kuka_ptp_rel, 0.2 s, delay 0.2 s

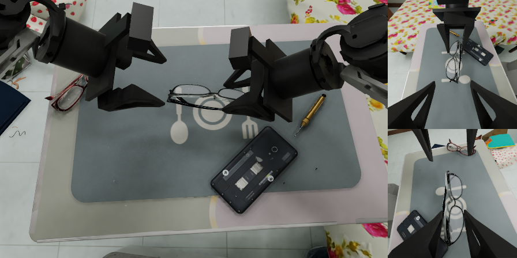R joints -49 -47 78 95 -33 -20 44, 504 -36 75, -6 70 -71, 100 0 -9, 42. L joints 15 39 -32 -103 2 29 63, 500 79 115, 7 -72 -70, -100 -10 0, 71. Camera 320 -7 494, 28 5 -96, 13 -99 -2

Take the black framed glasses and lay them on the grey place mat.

R: PTP_REL {A1 0.01, A2 -0.07, A3 0.01, A4 0.04, A5 -0.03, A6 0.03, A7 0.00}
R: GRIP(36.8)
L: PTP_REL {A1 0.95, A2 -0.40, A3 -1.10, A4 0.71, A5 -0.73, A6 -0.34, A7 0.66}
L: GRIP(72.0)
